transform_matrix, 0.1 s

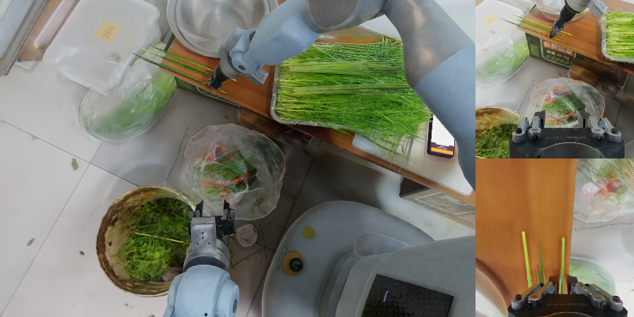R 602 -399 11, 45 4 -89, 0 100 5, 13. L 398 -50 233, 26 -51 -82, -89 -45 0, 49. Camera 311 8 1010, 10 -22 -97, -91 -42 0
right matrix: -0.895 0.004 0.445 0.602 0.025 0.999 0.043 -0.399 -0.444 0.050 -0.894 0.011; gripper: 0.013
left matrix: 0.372 -0.892 0.257 0.398 -0.732 -0.452 -0.509 -0.050 0.570 0.002 -0.821 0.233; gripper: 0.049

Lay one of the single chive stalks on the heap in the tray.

right matrix: -0.896 0.003 0.444 0.601 0.025 0.999 0.044 -0.399 -0.443 0.050 -0.895 0.009; gripper: 0.003
left matrix: 0.371 -0.892 0.257 0.398 -0.733 -0.451 -0.509 -0.050 0.570 0.001 -0.821 0.233; gripper: 0.050
